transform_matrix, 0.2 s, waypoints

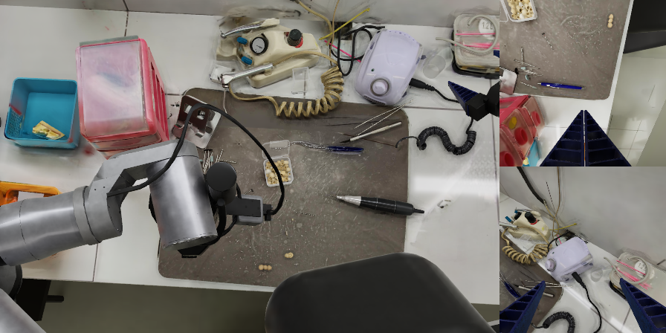R 443 -417 198, 76 31 -57, 38 -92 0, 103. L 279 121 174, 0 -1 -100, -98 19 0, 3. Camera 135 57 1072, 24 -5 -97, -21 -98 0
right matrix: 0.527 0.381 0.760 0.443 0.220 -0.925 0.311 -0.417 0.821 0.003 -0.571 0.198; gripper: 0.103
left matrix: -0.189 -0.982 -0.001 0.279 -0.982 0.189 -0.015 0.121 0.015 -0.001 -1.000 0.174; gripper: 0.003

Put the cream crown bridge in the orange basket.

left matrix: -0.193 -0.981 0.002 0.278 -0.981 0.193 -0.011 0.119 0.010 -0.004 -1.000 0.174
